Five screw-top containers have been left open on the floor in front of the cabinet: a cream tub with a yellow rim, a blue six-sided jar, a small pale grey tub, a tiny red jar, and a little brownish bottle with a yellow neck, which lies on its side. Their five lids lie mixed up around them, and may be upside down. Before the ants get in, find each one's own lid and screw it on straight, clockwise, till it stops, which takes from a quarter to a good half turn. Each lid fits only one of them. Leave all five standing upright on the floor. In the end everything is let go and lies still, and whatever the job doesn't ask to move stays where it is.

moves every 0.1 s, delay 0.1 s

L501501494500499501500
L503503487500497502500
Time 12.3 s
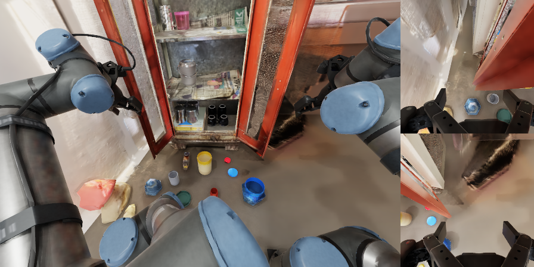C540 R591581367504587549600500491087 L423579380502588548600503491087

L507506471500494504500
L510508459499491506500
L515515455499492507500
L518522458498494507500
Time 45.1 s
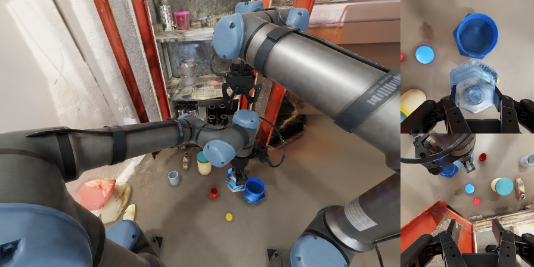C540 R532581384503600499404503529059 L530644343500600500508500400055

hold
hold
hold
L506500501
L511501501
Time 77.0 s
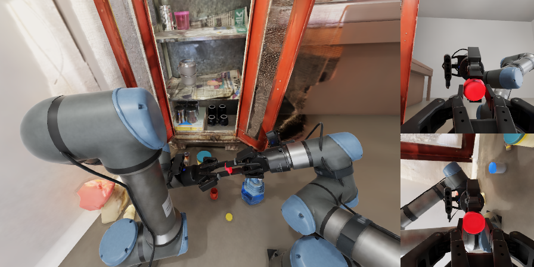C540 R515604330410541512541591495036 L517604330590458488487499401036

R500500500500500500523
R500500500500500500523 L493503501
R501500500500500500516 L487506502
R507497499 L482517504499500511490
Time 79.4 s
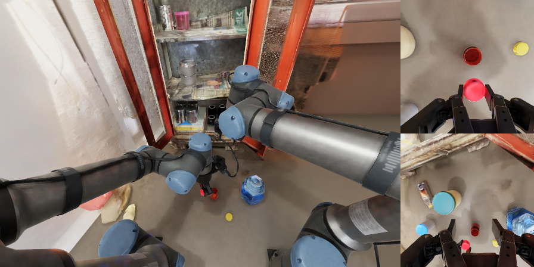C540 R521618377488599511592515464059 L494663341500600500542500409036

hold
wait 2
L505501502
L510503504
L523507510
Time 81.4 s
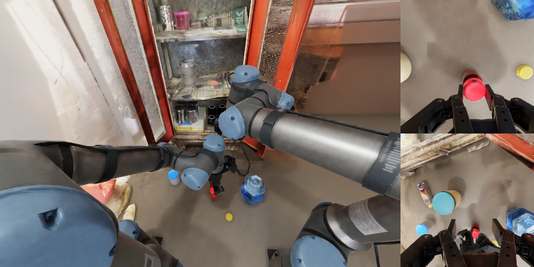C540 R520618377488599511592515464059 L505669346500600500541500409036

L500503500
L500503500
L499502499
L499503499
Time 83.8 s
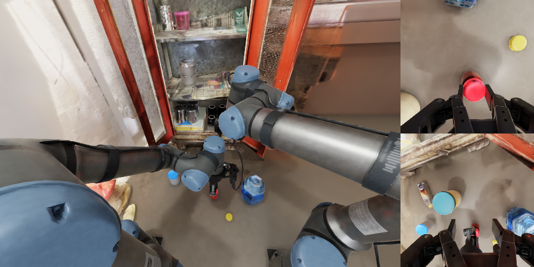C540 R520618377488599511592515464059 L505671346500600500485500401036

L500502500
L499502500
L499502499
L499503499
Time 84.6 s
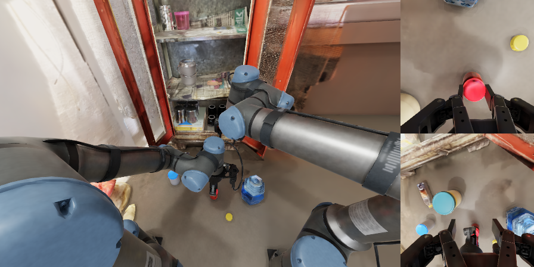C540 R520618377488599511592515464059 L505672346500600500485500401036

hold
L500499500
hold
hold
L500500500500503500490
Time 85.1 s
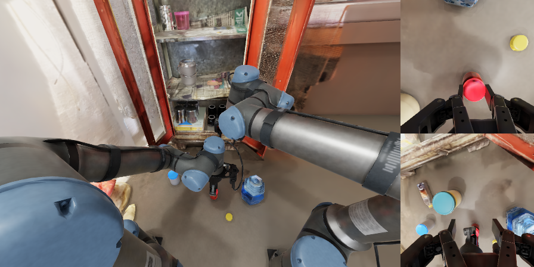C540 R520618377488599511592515464059 L505672346500600500485500401036

L500501500500506500490
L500501500500517500490
L500502500501525500490
L499502499500544500490
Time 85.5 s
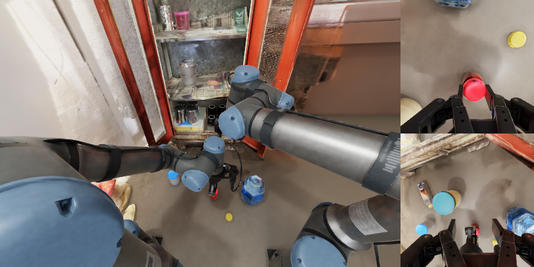C540 R520618377488599511592515464059 L505672346500600500468500405036

L499502499500556500490
L499502497499565501490
L499502497500565500490
L499502497500565501490
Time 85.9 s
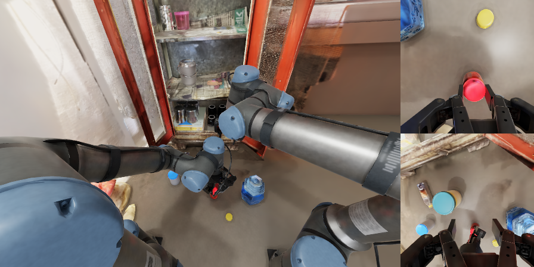C540 R520618377488599511592515464059 L505672347500600500425501434036

L499503498500590500490
L499504498500616501490
L499503498500611501490
L498503498500608501490
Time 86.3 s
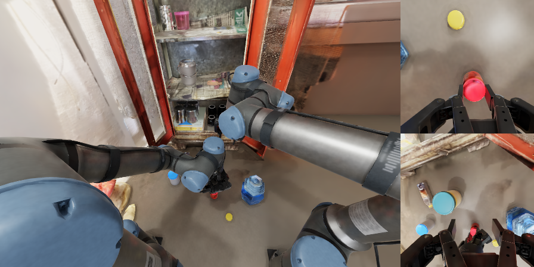C540 R520618377488599511592515464059 L505672347501600501400501497036

L498503497500604501490
L498504498500630501490
L498505498500646501490
L498505499500642501490
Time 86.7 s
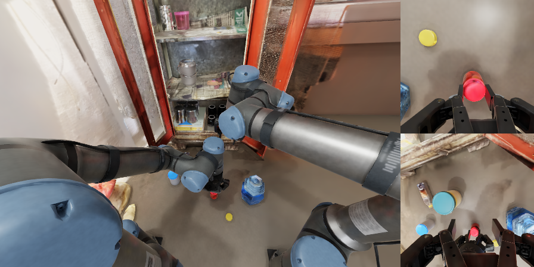C540 R520618377488599511592515464059 L505672346501600501412500547036

L498505499500638501490
L498505498500635501490
L498505498500632501490
L498505497500628502490
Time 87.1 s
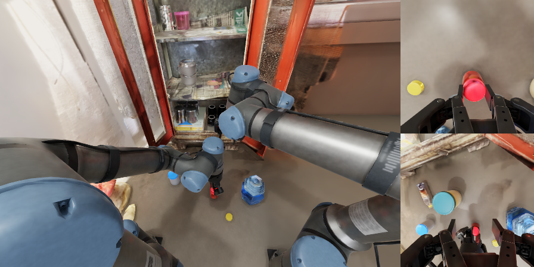C540 R520618377488599511592515464059 L505672347501600501461499592036

L498506498500655501490
L498506498500633501490
L497505498500605501490
L497505498500578501490
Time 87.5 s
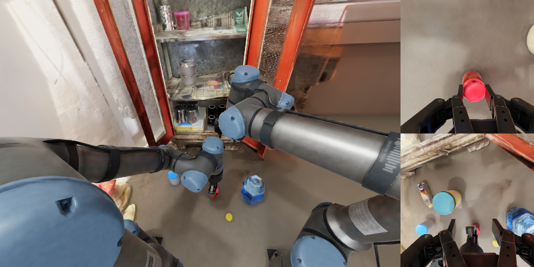C540 R520618377488599511592515464059 L506672347501600501524499597036

L497506498500581501490
L500500500500500500490
L500500500500500500490
hold
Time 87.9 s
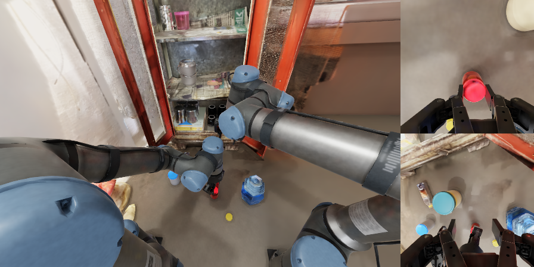C540 R520618377488599511592515464059 L506672347501600501558499581036

L500502500500506500490
hold
hold
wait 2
L500500500500500500524
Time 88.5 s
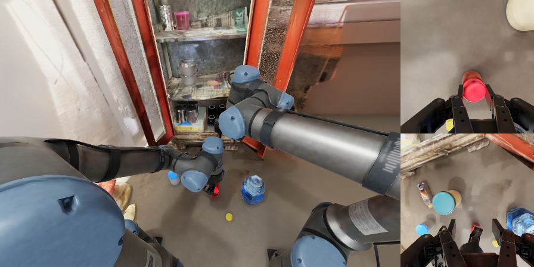C540 R520618377488599511592515464059 L506672347501600501562498578036

L500499500500500500524
L500499500500500500524
L500499500500500500518
L501491500500499500506
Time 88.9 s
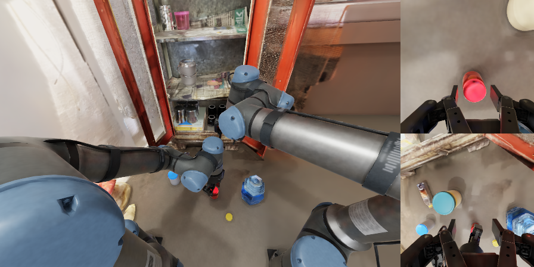C540 R520618377488599511592515464059 L506672347501600501562499578056

L501482499
L516482479499482499495
L530489458498465498495
L535502440498451500495
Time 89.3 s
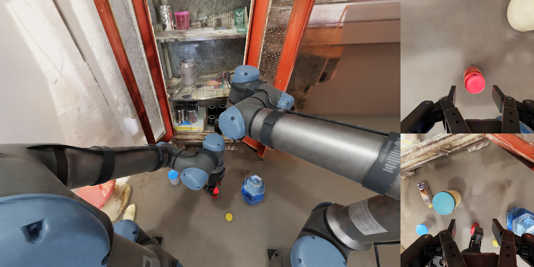C540 R520618377488599511592515464059 L510668340502600500546499589055

L529508438499451502500
L520511452500462503500
L516509467501472502500
L508504487501487501500
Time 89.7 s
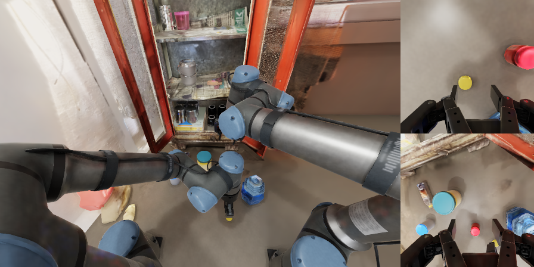C540 R520618377489599511592515464059 L519670323500600500497500600054

L504501494500494500500
hold
hold
hold
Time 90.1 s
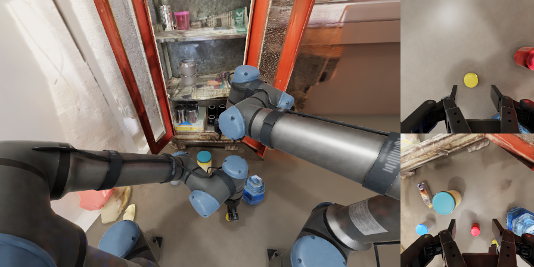C540 R520618377489599511592515464059 L520671321500600500492500600054

hold
L501507499
L501514499500499500500
L502524498500498500500
L501528497500497501500
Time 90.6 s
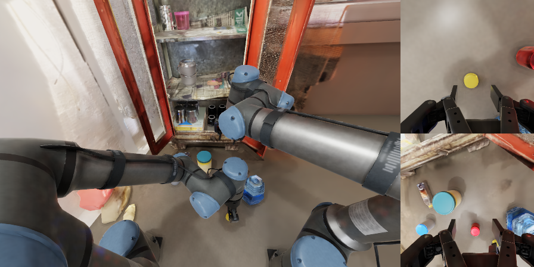C540 R520618377489599511592515464059 L521674321500600500491500600054

R494503502500493499500 L501526497
R489506505500485498500 L499520498
R475514512501467496500 L499512499
R466520518501454495500 L499509499
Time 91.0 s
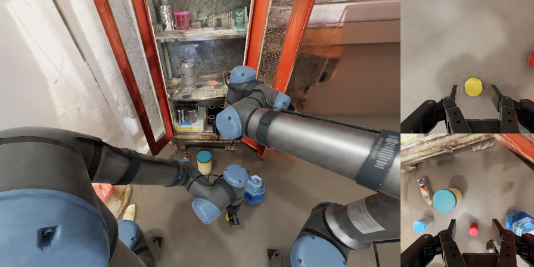C540 R517620378489599509597513480059 L521682320500600500489500599054

R459524522502442494500 L500505500500501500460
R459524523502439494500 L500503500500501500460
R464522524503438494500 L499501499500502500460
R468520524502438494500 L499501499500501500461
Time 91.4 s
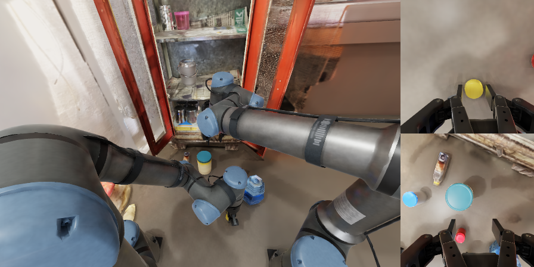C540 R503629386492600504585505552059 L521683321500600500490500600030

R476516525503439494500 L499501499500502500470
R480514525503438494500 L499501500500502500470
R486512525503438494500 L499492500500502500470
R488511525502438493500 L499484499
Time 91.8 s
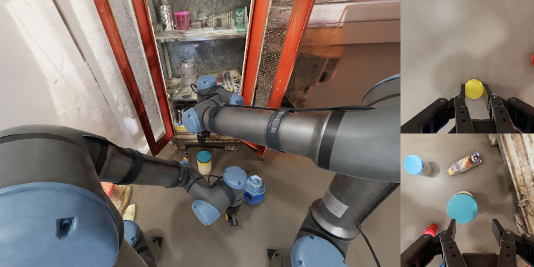C540 R495634395496600503524498597059 L521683320500600500492500600030

R486515522502439493500 L489466494501486499490
R483518521501440494500 L480455489502472497490
R475527517500441496500 L466446482503454495490
R470532515498442497500 L460446479503448493490
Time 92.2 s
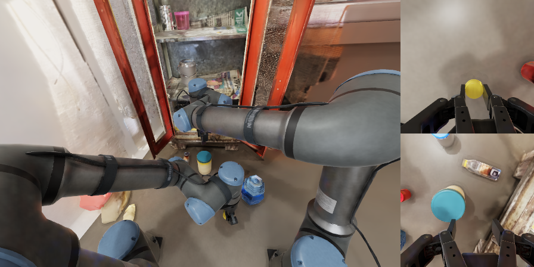C540 R489639403501600504450497587059 L515668317502600502465499594030

R461544509498443498500 L455445478502443493490
R456549506497443498500 L456444480500443493490
R453554503498446500500 L457443483498442495490
R454553503497449500500 L458441486498441496490
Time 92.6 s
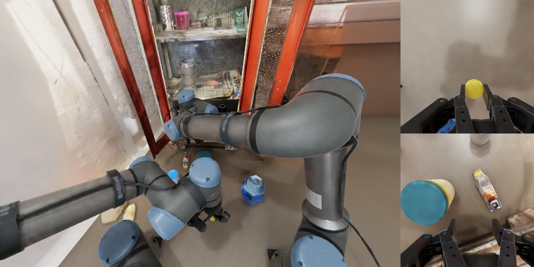C540 R475656405501600502406501533059 L498649309507600506412503547030

R465541502498462501500 L458440490497440498490
R475529501498473500500 L457439493497440500490
R489513500500488501500 L458439495496440501490
R494507500500495500500 L458438496497440502490
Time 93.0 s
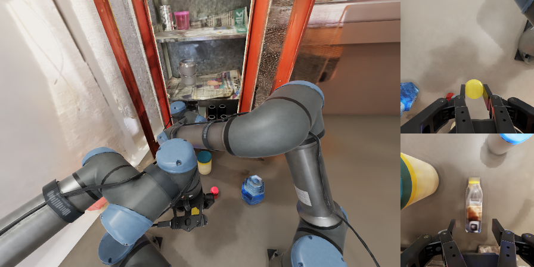C540 R465668405500600500400500495059 L483627306502600506404504474030

L460442502498439501490
L462444509498439501490
L466451521498439499490
L470455529498440499490
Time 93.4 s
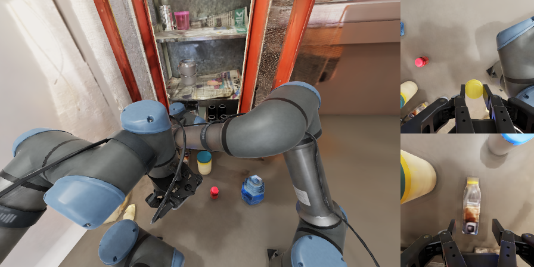C540 R464668405500600500400500495059 L469607308498600502448501414030

L474462537498442498490
L476465540497444498490
L483475532498458498490
L488483523498470499490
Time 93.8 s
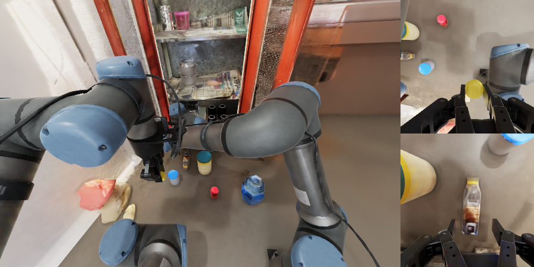C540 R464668405500600500400500495059 L460594321500600499515499401030

L496493509499488500490
L498497505499494500490
hold
hold
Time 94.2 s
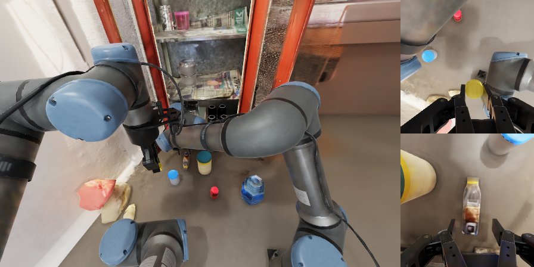C540 R464668405500600500400500495059 L459592323500600498526498403030

hold
hold
R501506501500501500500 L502495507500493500490
R502513502500502500500 L504491514500486500490
R503521502500503500500 L510481530499467501490
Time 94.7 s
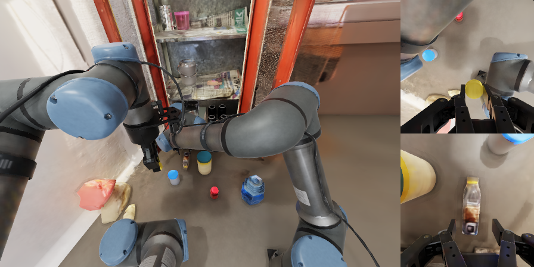C540 R464670406500600500400500496059 L460591326500600497533498406030

R503525502 L514474542498454501490
R503524501 L518468553497443502490
R502522500 L519468554497441503490
R502518500 L525473551497441504490
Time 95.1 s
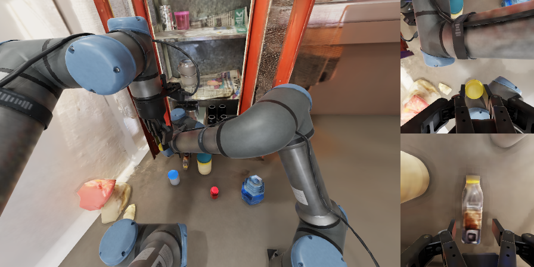C540 R465678406500600500400500498059 L465581343500600495583497444030

R501517500 L530479546498443505490
R501512500 L539490539499446505490
R502509500 L544496534500448506490
R502504500500501500460 L553507526500451506490
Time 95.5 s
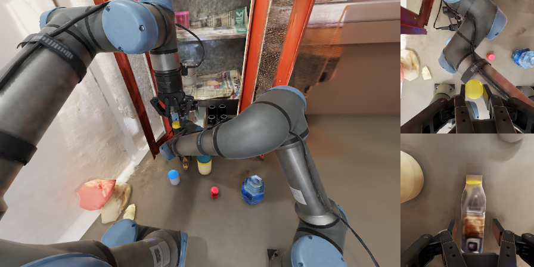C540 R464682406500600500400500498059 L478576358499600492599502511030

R502502500500502500460 L559513522501453506490
R502500500500502500460 L563521515502455506490
R501500500500502500460 L563524513503455506490
R501500500500502500465 L558528509503453506490
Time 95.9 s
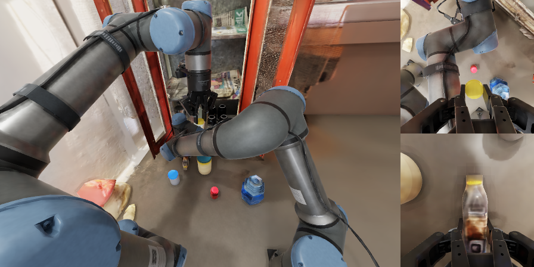C540 R465683406500600500400500500035 L499582365495600493577509564030

R501500500500502500465 L554530508504451505490
R501492500500501500465 L545531505505448504490
R501484500 L539533503505447503490
R502470485503489498490 L529535500504444502490
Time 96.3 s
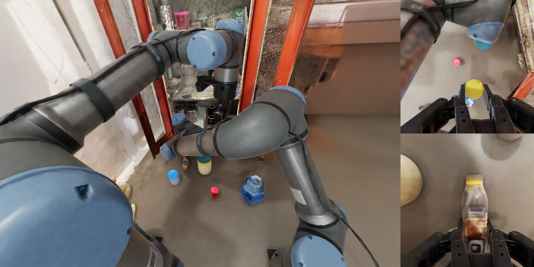C540 R465681406500600500400500501035 L517592367494600495523506597030

R502462471506477496490 L525537499504442501490
R503458451509462491490 L520537497504440501490
R503460444510455488490 L519537497504439501490
R508462443510451484490 L516536496503441500490
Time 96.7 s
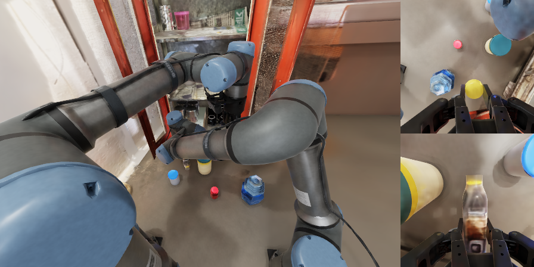C540 R466669395506599508405508470035 L524604367496600496460502591030

R513464447510452483490 L515535497503443499490
R524467457511454480490 L511527497502457499490
R530469463511455478490 L509519498501470500490
R541472475512456475490 L504509498500487500490
